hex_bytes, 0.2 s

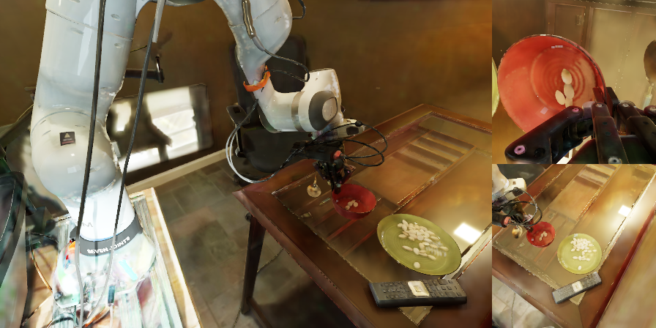R 253 533 588, 21 95 -23, -62 31 72, 4. Camera 577, -2 59 81, 100 3 0

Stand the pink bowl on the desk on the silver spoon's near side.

8057BD750800800800FED
